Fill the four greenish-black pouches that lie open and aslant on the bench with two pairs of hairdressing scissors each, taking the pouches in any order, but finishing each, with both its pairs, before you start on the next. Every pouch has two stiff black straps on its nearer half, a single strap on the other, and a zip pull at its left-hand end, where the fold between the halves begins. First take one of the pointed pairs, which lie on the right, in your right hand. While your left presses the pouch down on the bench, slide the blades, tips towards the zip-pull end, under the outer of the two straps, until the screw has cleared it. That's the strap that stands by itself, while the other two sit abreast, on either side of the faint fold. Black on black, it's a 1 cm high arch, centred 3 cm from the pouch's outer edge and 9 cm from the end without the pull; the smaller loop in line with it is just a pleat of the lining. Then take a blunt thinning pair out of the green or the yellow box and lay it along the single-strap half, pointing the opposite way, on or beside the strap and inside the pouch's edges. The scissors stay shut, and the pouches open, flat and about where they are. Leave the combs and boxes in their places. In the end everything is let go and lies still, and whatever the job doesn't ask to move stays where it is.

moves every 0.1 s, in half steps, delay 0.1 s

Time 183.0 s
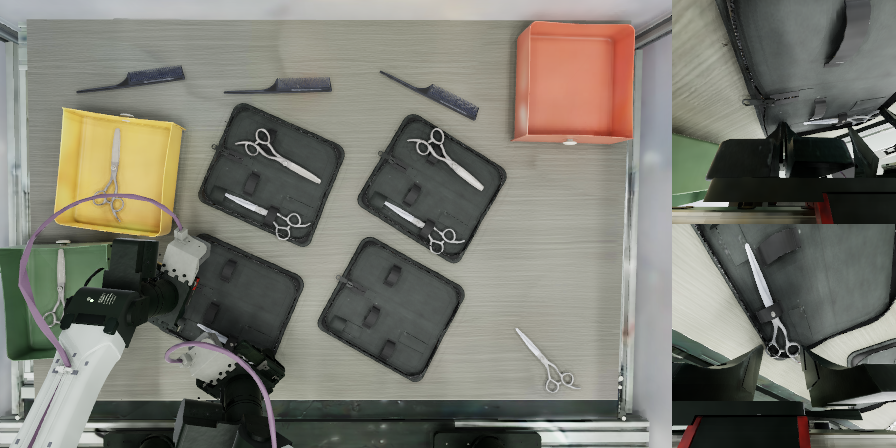C592 R461705183478591536575492565056 L430708203520598492590479462000

R495514493492498494500 L495522493
R498514493492498494500 L497524495
R494512495492498494500 L497522495
R494512495492498494500 L495524493
R492512497492496494500 L495524493
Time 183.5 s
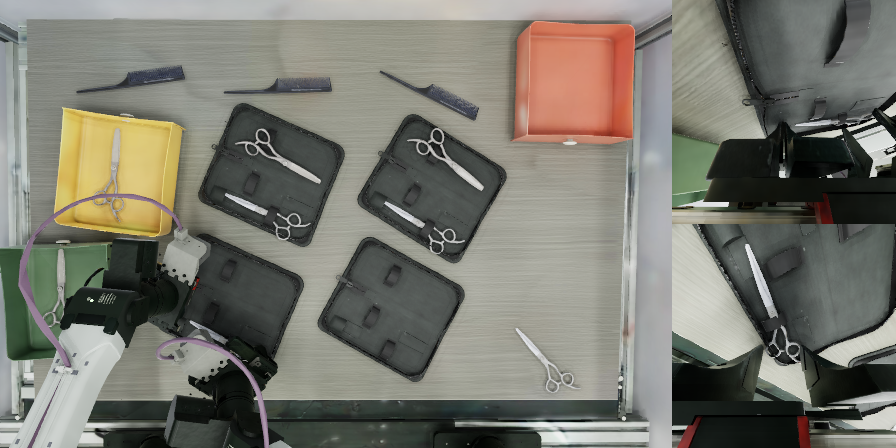C592 R459705184478591536575493565056 L430708203520598492590478462000

R498512496492496494500 L495522493
R500512497492496494500 L495522493
R496510499494496495500 L497522495
R490510503494494495500 L495522493
R490510503495494496500 L495522493
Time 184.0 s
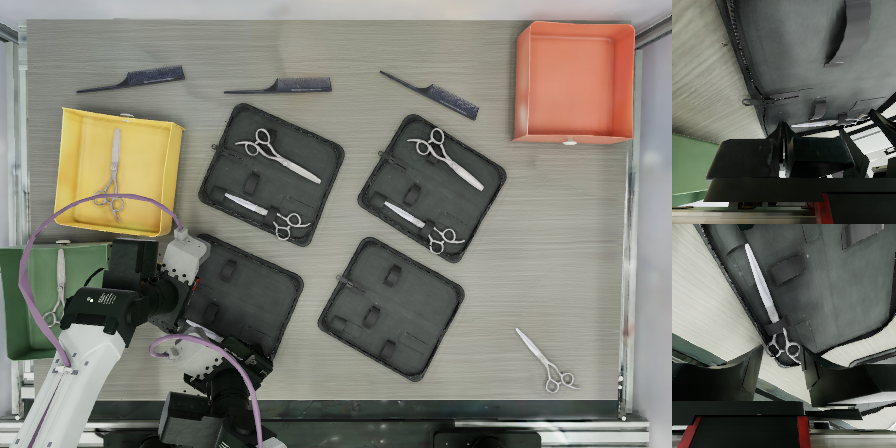C592 R457705185479592534575492566056 L430708203520598492590478462000

R485510506494492498500 L497522495
R483508509496488499500 L497522495
R477508513496486502500 L495522493
R475508513498488503500 L495524493
R472506516499488504500 L497522495
